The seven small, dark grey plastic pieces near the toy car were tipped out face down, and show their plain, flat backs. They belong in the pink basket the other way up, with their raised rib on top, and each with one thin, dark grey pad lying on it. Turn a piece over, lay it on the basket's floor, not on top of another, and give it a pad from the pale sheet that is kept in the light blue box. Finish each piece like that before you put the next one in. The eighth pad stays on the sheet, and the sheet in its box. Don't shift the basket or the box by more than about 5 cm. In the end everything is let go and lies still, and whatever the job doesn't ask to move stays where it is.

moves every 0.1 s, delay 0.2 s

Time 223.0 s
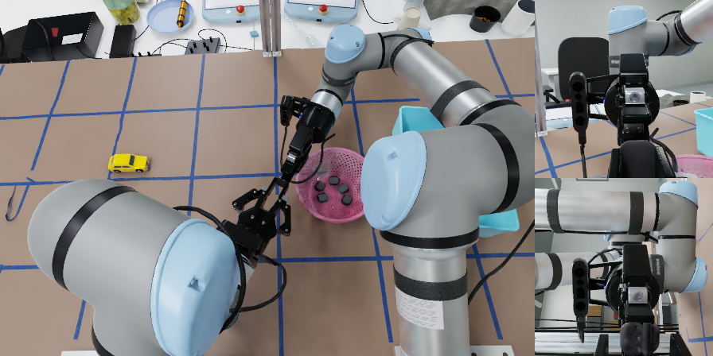C565 R501653321451500413500600500045 L500654319548500587587500452025

L502500502
hold
hold
hold
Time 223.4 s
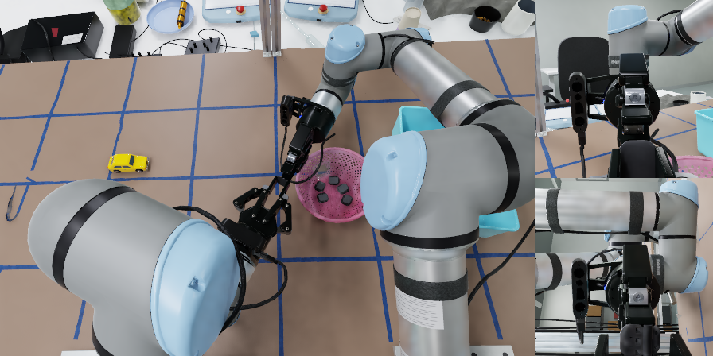C565 R501653321451500413500600500045 L500654320548500587587500452025

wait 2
R499500496 L502500503
R497501493 L503500507
R497500493500500500460 L503500506
R497499494500499500460 L502500505
R497499496501499500460 L501500503
R498499498
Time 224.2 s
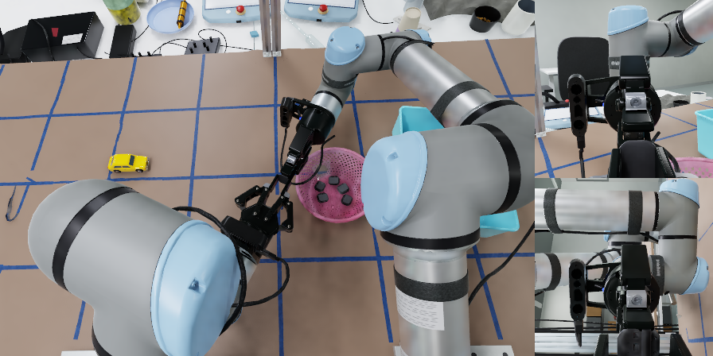C565 R501654320451500413500600499045 L501654321548500587587500452025

R499499498500500500464
R499499499500500500471
R499499498500500500471
R499499498500500500471
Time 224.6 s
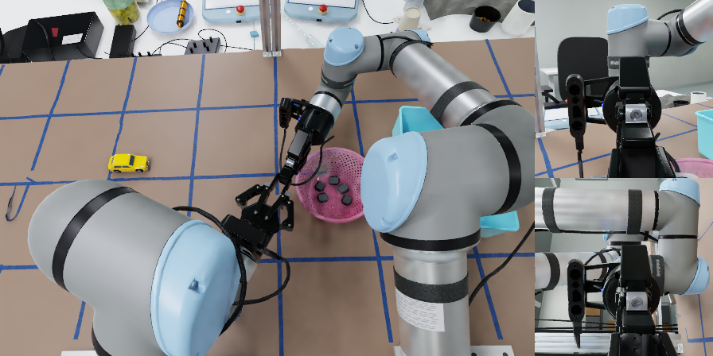C565 R500654320451500413500600500029 L501654321548500587587500452025

R499499499
R499499499
R499499499
R499499499
R499499499 L500500501500500500517
R499499499 L500500501500500500517
R499499499 L500500501500500500517
R499499499 L500500501500500500517
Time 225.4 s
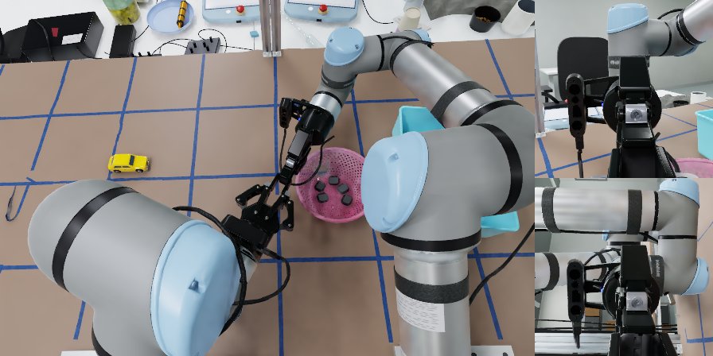C565 R500654320451500413500600500029 L501654321549500587587500451025

L500499500500500500513
hold
hold
hold
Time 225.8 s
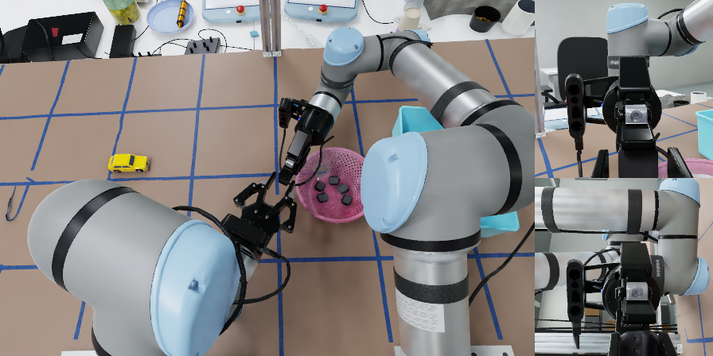C565 R500654320451500413500600500029 L501653321549500587587500451042

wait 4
R503501504 L497501495
R506501509 L494501490
R511505511501499500490 L489502488
R515509513502499500490 L485503487
R518513511506498499490 L481505489499499500500
R519515509509497499490 L479506492498498499500
R519517507515495498490 L477506495497497499500
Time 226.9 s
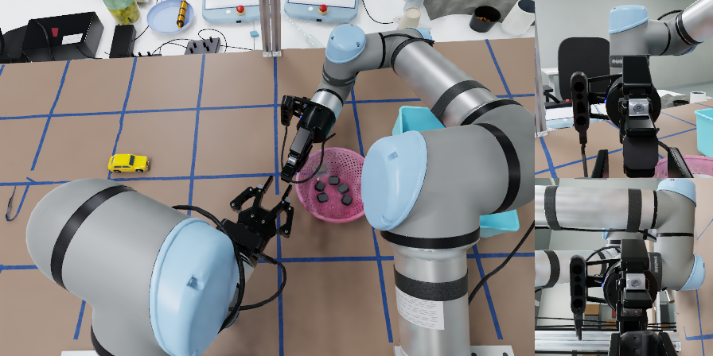C565 R502654322452501412500600501029 L499654319549500587587500451042

R520518506519493497490 L477507497496496498500
R520518505523492497490 L476507499495496498500
R520519504525491496490 L476508500494495497500
R520519504526491496490 L476508501493494497500
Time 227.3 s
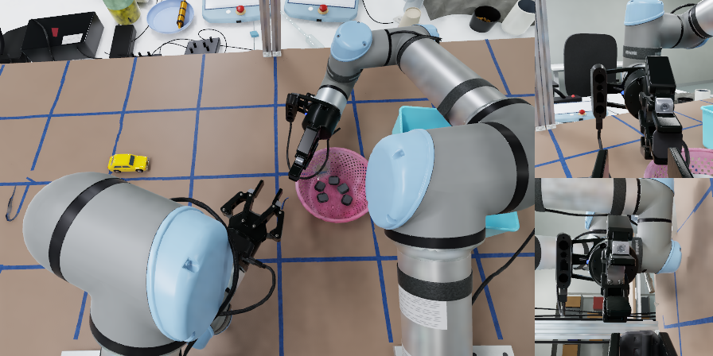C565 R506658323455511411501599512029 L494655317547502588588498453042

R519519503527491496490 L476508502492493496500
R519519503527491496490 L476508503490491495500
R519519503527491496490 L476508504489490495500
R519519503527491496490 L476508504488489495500
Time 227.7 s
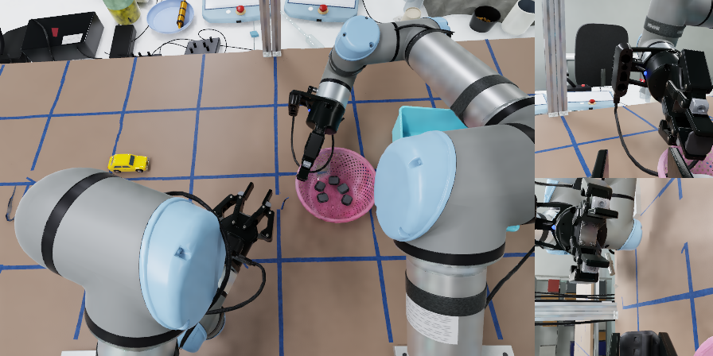C565 R511662324463531413503595532029 L488657317543506590590493458042

R519519503527491496490 L476508504488489495500
R519519504527491496490 L476508503488489494500
R519519504527491496490 L476508503488489494500
R519519504527490496490 L476508503488489494500
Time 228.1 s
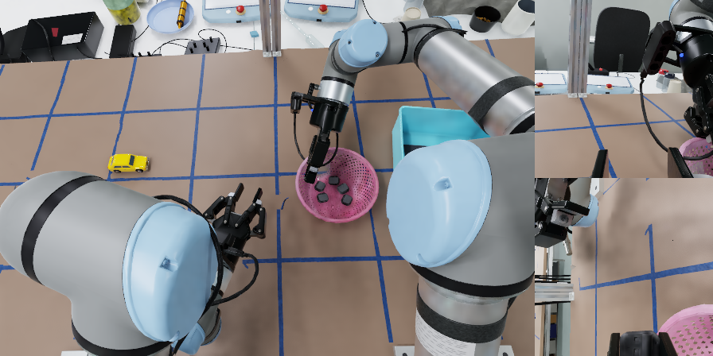C565 R515667324470551419503585553030 L482659318535513593593486467042

R519519504527490496490 L475509503488489494500
R519518504527490496490 L475509503488489494500
R519518504527491496490 L475509503487489494500
R519518504527491496490 L476508503487489495500
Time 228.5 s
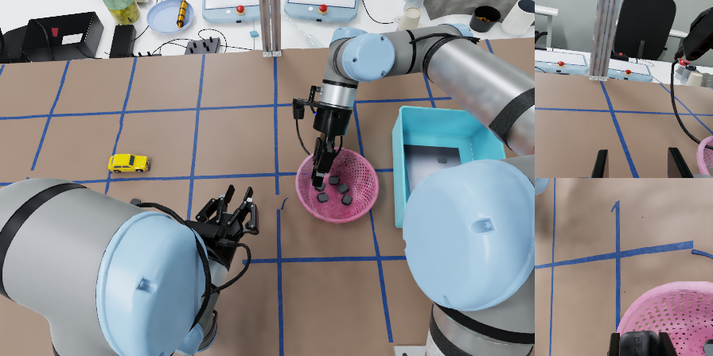C565 R520671325478569431500571571030 L477661319527521594595478477042

R518518504527491496490 L476508503487489495500
R518518504527491496490 L476508503488489495500
R518518504527490496490 L476508503488489494500
R518518504527490496490 L476508503488489494500
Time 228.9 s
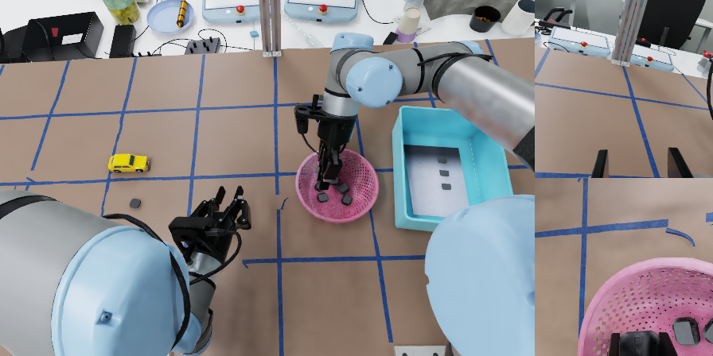C565 R524676326486584447497553585029 L471663320520530593595472488042

R518518504527490496490 L475508503488488494500
R517518504527490496490 L475508503487488494500
R516518504527491496490 L476508502488489495500
R512514503521493497490 L481507502490491496500
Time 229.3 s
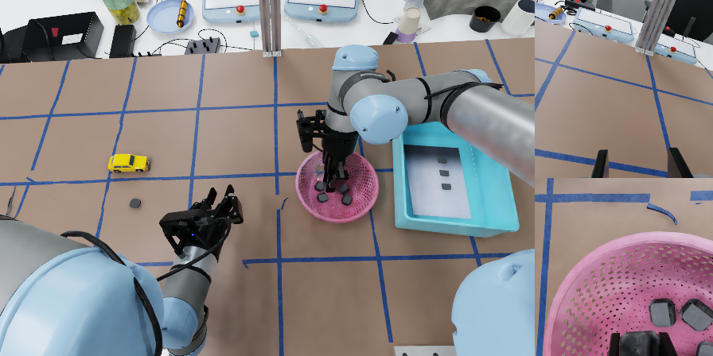C565 R529680327492594466491533594029 L465665321513539591594467500042

R511514503518494497490 L483506502491492496500
R509514503516495497490 L484506502492493496500
R508513502514495498490 L485505502492493496500
R507514502512496498490 L485505502492493497500
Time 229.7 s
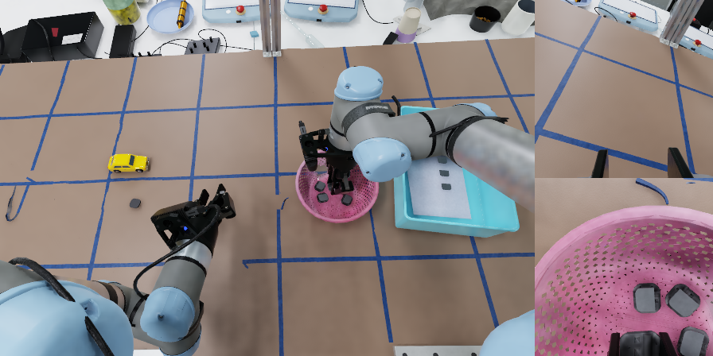C565 R532684327497599484485515598030 L460666321508546588592464511042

R505513502510496498490 L486505501493493497500
R505513502508497499490 L487505501493494497500
R504512501507498499490 L487504501494494497500
R503511501505498499490 L488504501494495497500
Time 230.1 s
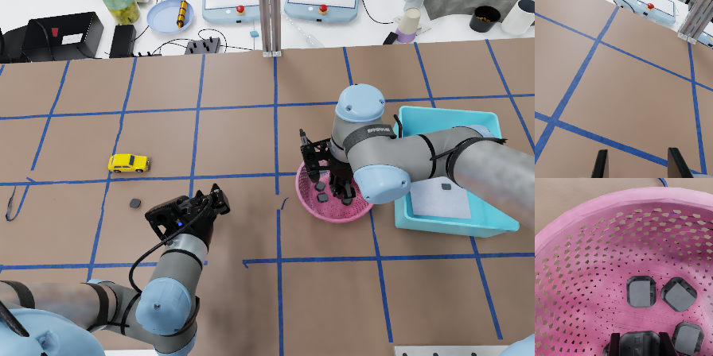C565 R534687328499600495482505598030 L457668322504552585591462519042

R502510501503499499490 L490503501495495498500
R502509501 L491503501495496498500
R501509501 L492503501496496498500
R501509500 L492502502496496498500
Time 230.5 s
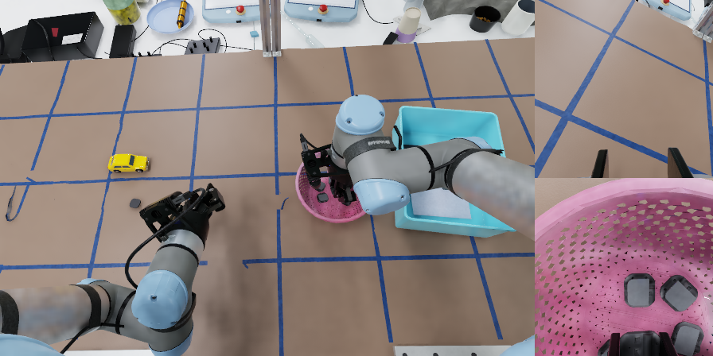C565 R534690328500600499481501598030 L454669322501556583589461525042

R501509500 L493502502497497498500
R501508500 L494501502497497499500
R501507500 L495501502498498499500
R501506500 L495501502498498499500
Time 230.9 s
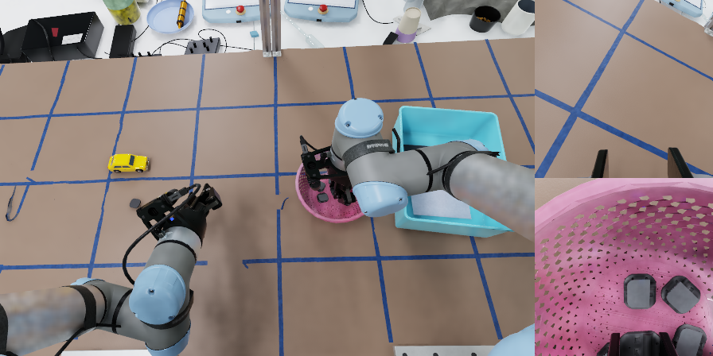C565 R534692328500600500481500598030 L452669322500559581587461529042

R501506500 L495501502498498499500
R501506501 L496501502498498499500
R501506501 L496501502498498499500
R501506501 L496501502498498499500
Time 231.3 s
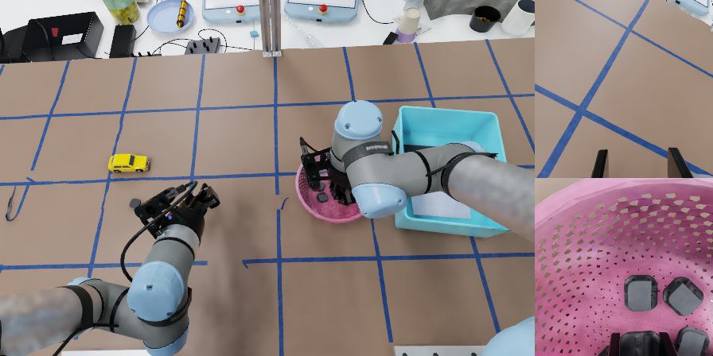C565 R534693328500600500481500598030 L451670322499561579586461531042

R501506501 L496501502498498499500
R501506500 L496500501498498499500
R501506500 L496500501498498499500
R501506500 L496500501498498499500
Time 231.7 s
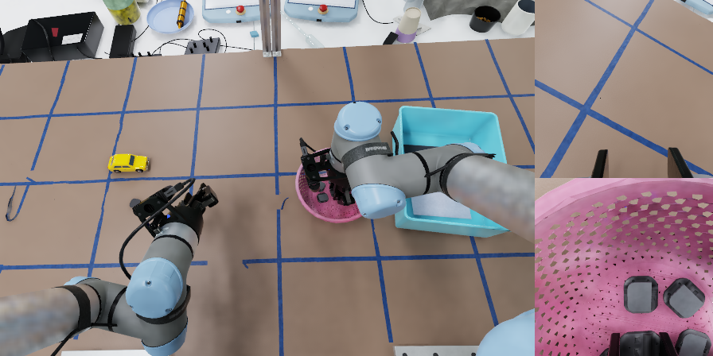C565 R534694328500600500480500598030 L450670322498562578586461533042

R501506500 L496501502498498499500
R501505500 L497501502
R501504501 L498500502
R501503501 L499500502
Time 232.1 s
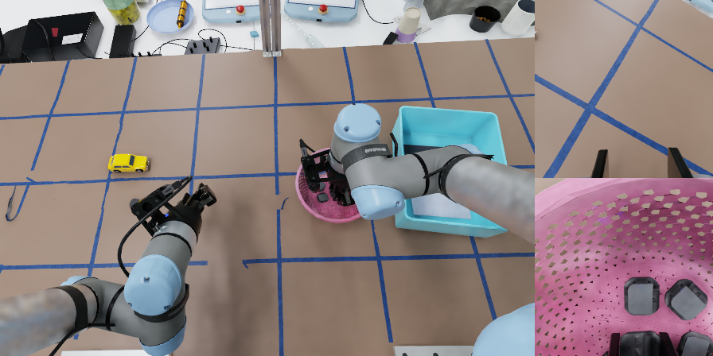C565 R534695328500600500480500598030 L449670322497564577585461536042

R501502501
hold
hold
hold
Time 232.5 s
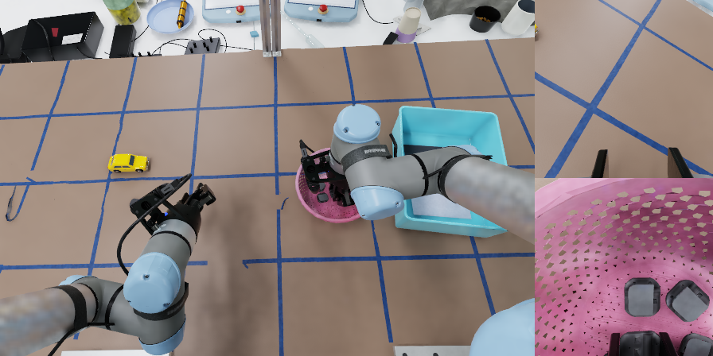C565 R534696328500600499480501598030 L449671322497564577584461536042

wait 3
R500500500 L494502500497497498500
R500501499 L488504500494495497500
R500502499 L483506501491492496500
R500503499 L480507501489490495500
R500504499 L478507502488490494500
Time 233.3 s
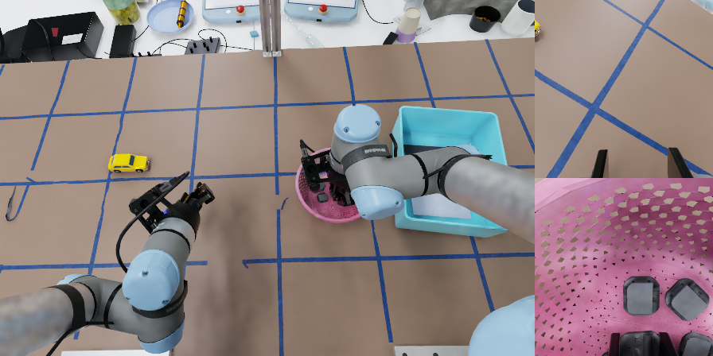C565 R535696328500600500480500598030 L447671323496566575583460539042

R500505498 L477507502488489494500
R500505498 L477507502488489494500
R500505498 L477507502487489494500
R500505498 L477508501487489494500
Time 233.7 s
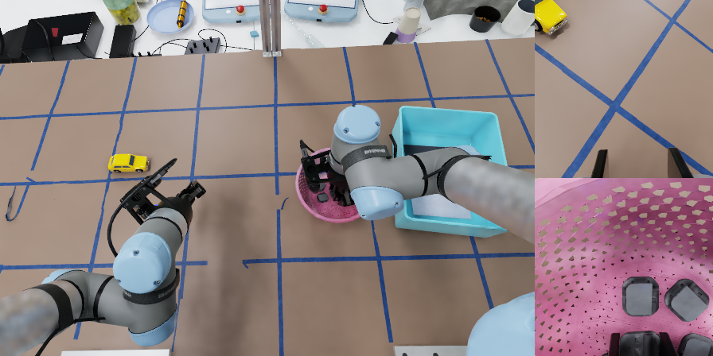C565 R535696328500600500480500598030 L442673323493573568578461549042

R500505499 L477508501487489494500
R500505499 L476508501487489494500
R500505499 L476507501488489494500
R500505498 L476507502488489495500
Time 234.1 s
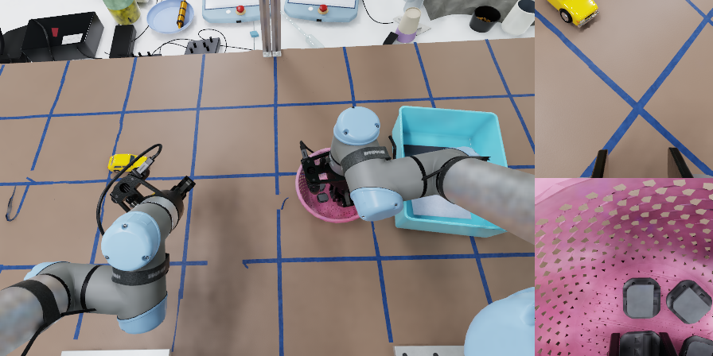C565 R535697328500600500480500598030 L437675324491580559571463560042

R500505498 L477507502488489495500
R500504498500500500514 L477507502488489495500
R500503499500500500505 L477507502487489494500
R500502499500500500505 L477507501487489494500
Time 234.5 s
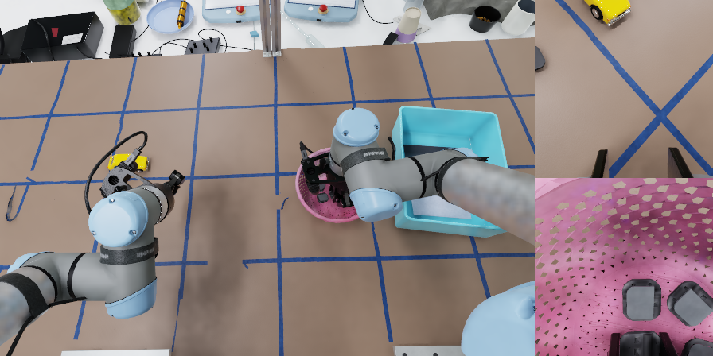C565 R535698328500600500480500598030 L431677324490586550563467570042

R500501499500500500505 L477507501487489494500
R500495499 L477507501487489494500
R500489498500500500495 L477507501488489494500
R501484499 L477508501488489494500
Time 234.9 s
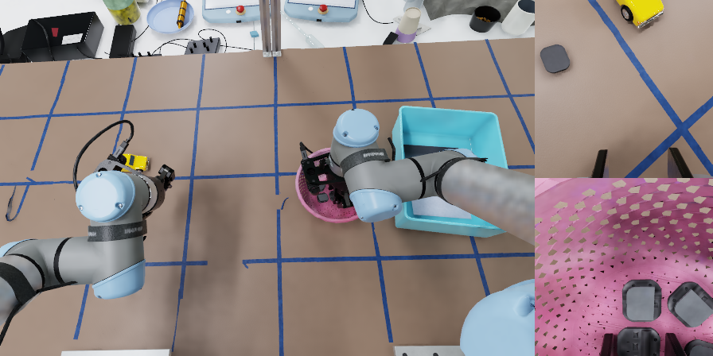C565 R535699328500600500480500598036 L426678325490592539555472579042

R502479499 L477508501488489494500
R506477501500502500500 L478510501487488494500
R509477501500505500500 L478510501487488494500
R511477502500507500500 L478511501487488494500
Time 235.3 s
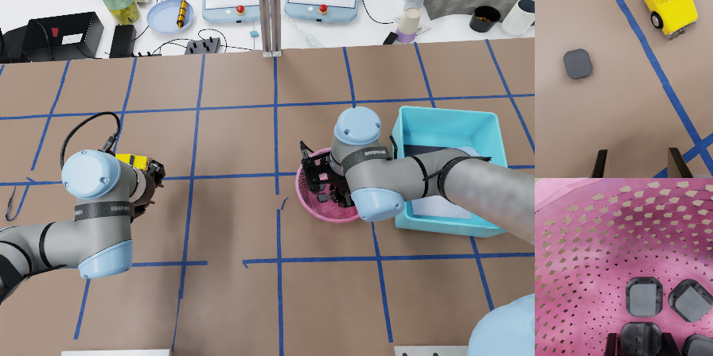C565 R535696328500600500480500598034 L420680325492595529546478586042

R512478501500509500500 L479511501487489495500
R514480502500514500500 L480512501488490495500
R516481502500519500500 L480512501489490495500
R517482502501524500500 L482512501490491495500
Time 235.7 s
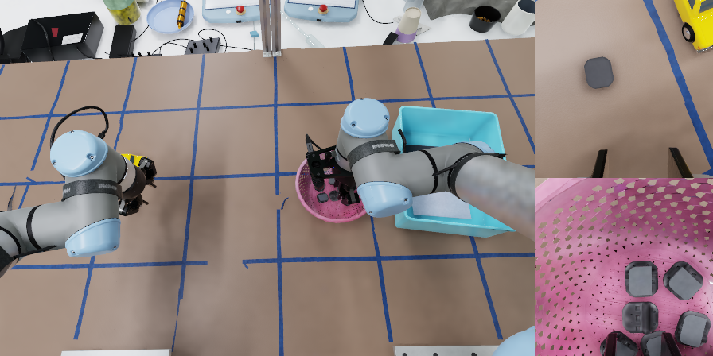C565 R537691328500600500485501599034 L415683326494598517537486592042

R518482502501527500500 L483513500491492496500
R518482502501529500500 L485512500492493497500
R518483501500530500500 L486512500493494497500
R518483500500531500500 L487511500494495498500
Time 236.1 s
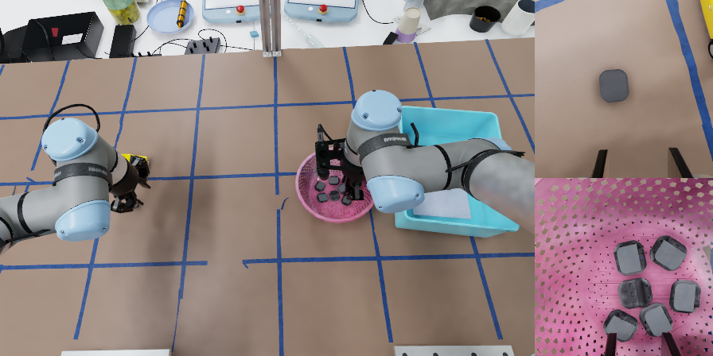C565 R541687328500600500503500600034 L410686326497600509529493595042

R518483500500531500500 L488511500495496498500
R518483501500531501500 L489511500496497498500
R518483501500531501500 L490510500497498498500
R518483502500531500500 L492509500498498499500
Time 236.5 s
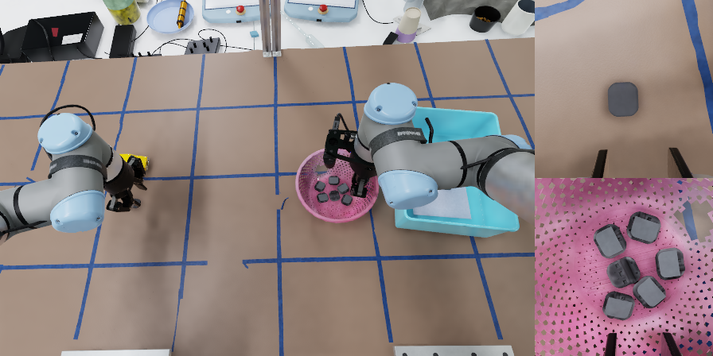C565 R546683328500600500529500596034 L407688326498600503525497597042

R518483502500531500500 L492509500
R518483502500531500500 L493508500499499499500
R518482502500531500500 L494508500
R518482502500531500500 L494507500
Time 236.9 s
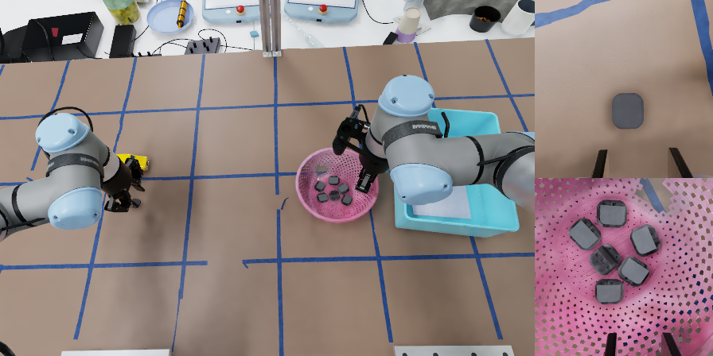C565 R550679329500600500552500585034 L405691326499600501523499597042

R518482502500531500500 L495507500499499500500
R518483501501531500500 L495507500
R518483501501531500500 L496506499
R518483501501531500500 L496505500
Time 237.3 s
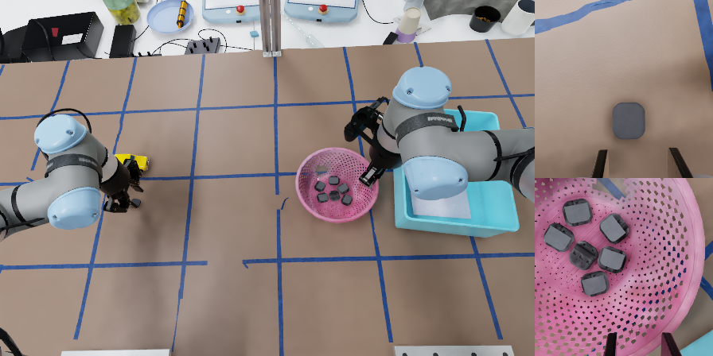C565 R555675329500600499572500569034 L404692326500600501522499597042

R518483501500531500500 L496505500
R518483501500531500500 L496504500
R518482502500531500500 L496504500
R514486502500524500500 L497503500
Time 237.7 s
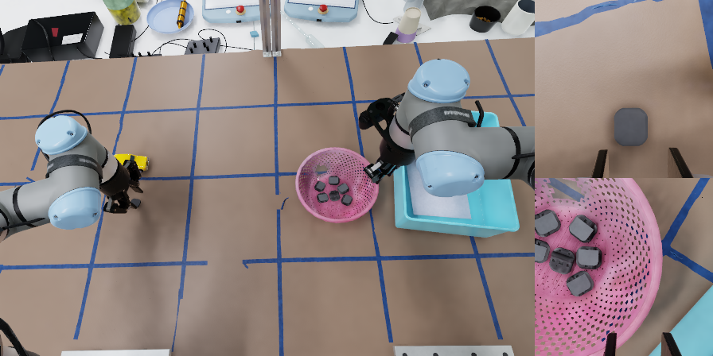C565 R559672329500600500588500548034 L403693326500600500522500598042

R513486502500523500500 L497503499
R512487501500522500500 L498503499
R511489501500520500500 L498503499
R511489501500519500500 L498503499
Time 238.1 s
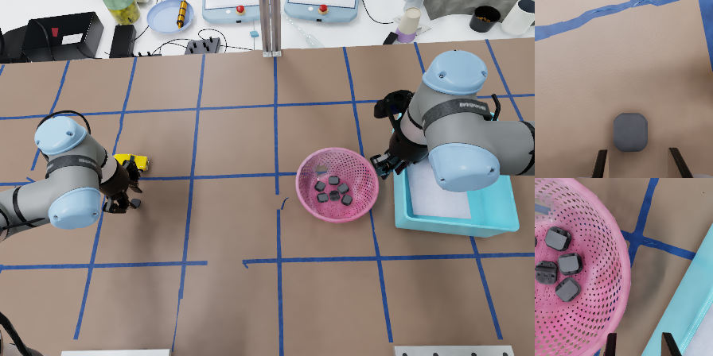C565 R563669329500600500596500527034 L402694326500600500522500598042

R511489501501519500500 L498503499
R511489501501518500500 L498503499
R509490501501514500500 L499503499
R508491501500512500500 L499503499
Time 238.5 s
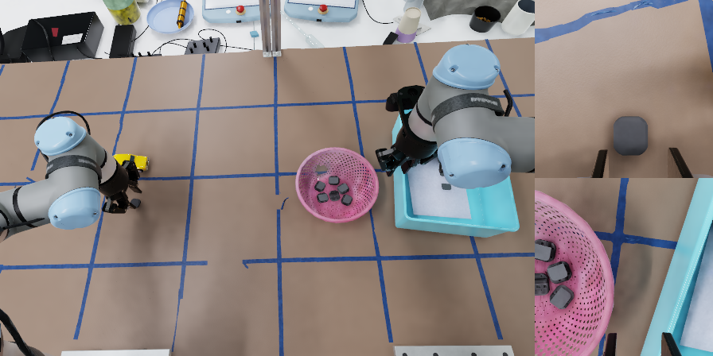C565 R566666330500600500599500511034 L401695327500600501522500598042

R507491501500510501500 L499503498
R507492501500509501500 L499502498
R507492501500508500500 L499502498
R507492501500508500500 L499502499
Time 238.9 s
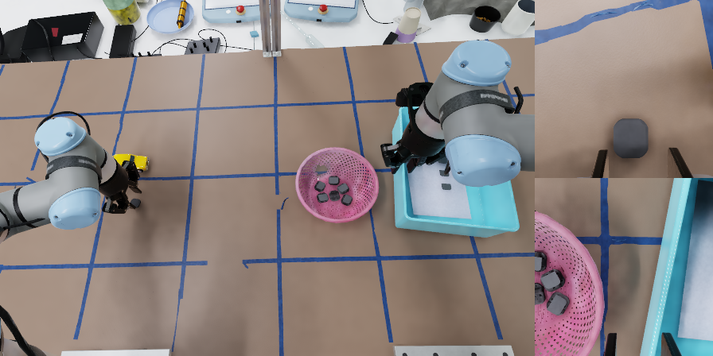C565 R568664330500600500600500500034 L401695327500600500522500598042

R506493501500506500500
R506493500500505500500
R505494500500503500500
R505494500
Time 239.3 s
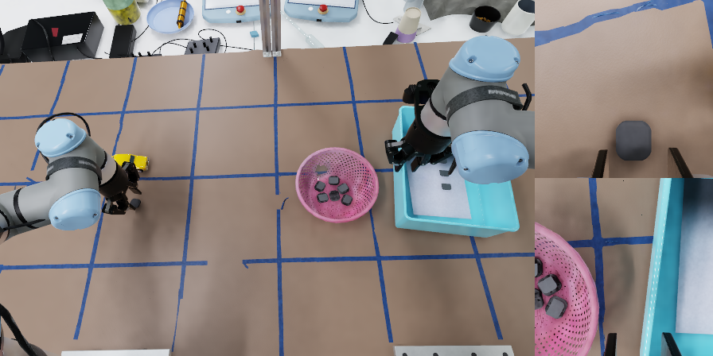C565 R569663330500600500600500494034 L401696326500600500522500598042

R504494501 L500500500
R504495501501502500500 L499500500
R504495501
R503495500
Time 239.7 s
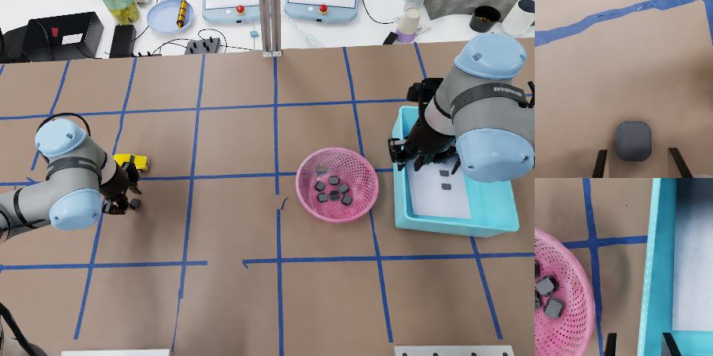C565 R571662330500600499600500492034 L401696326500600500522500598042

R503495500 L500501500
R503496500
R502497500 L500501500
R501498500 L499502500
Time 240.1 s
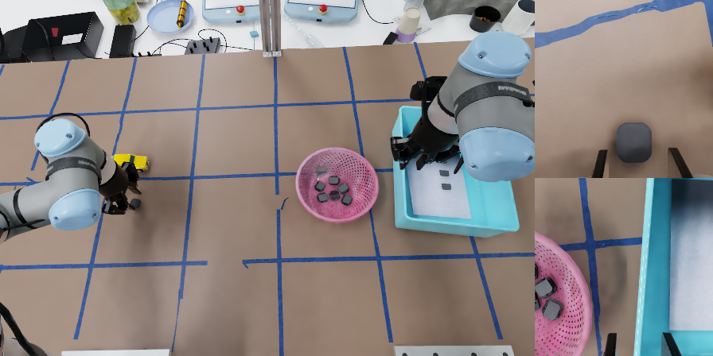C565 R571661330500600500600500491034 L401696326500600500522500598042

L498502500
L498503500
L498503500
L498503500
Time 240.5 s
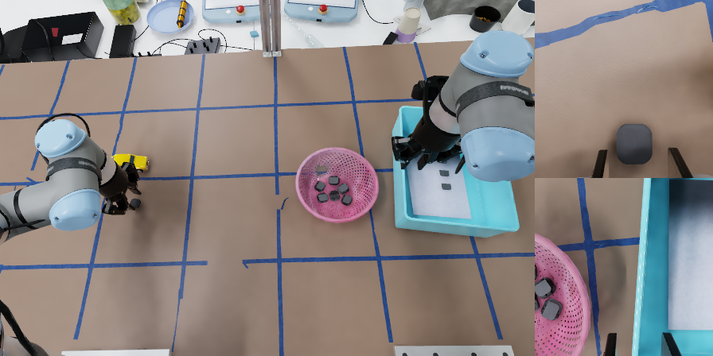C565 R572661330500600500600500491034 L400696326500600500522500598042

L498502501
L499501501
L499501500
hold
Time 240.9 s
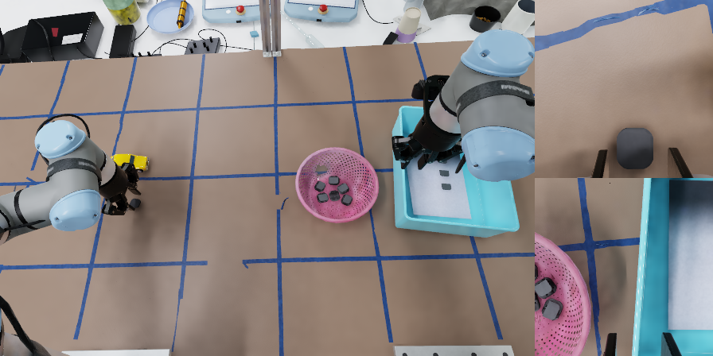C565 R572660330500600500600500491034 L400697326500600500522500598042

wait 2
R508508503
R530529510
R559558516
R588586516
R576575512
R586584504
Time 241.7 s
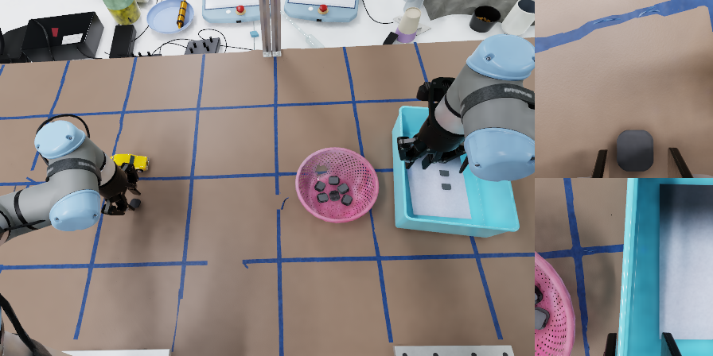C565 R578666332500600501600500491034 L400697326500600500522500598042

R583581496
R573571492
R553552491
R533533493
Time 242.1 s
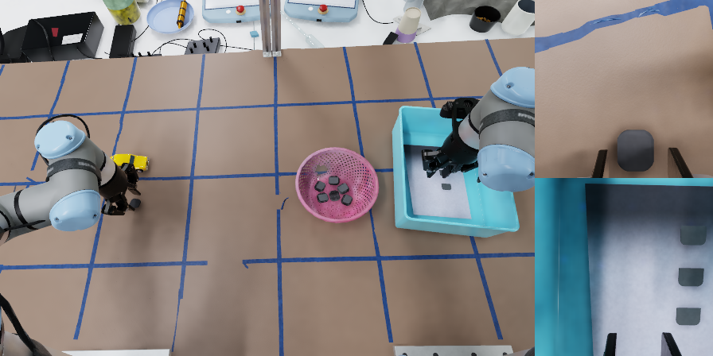C565 R599686335500600501600500491034 L400697326500600500522500598042

R517518495
R508510497
R503505498
R501503498
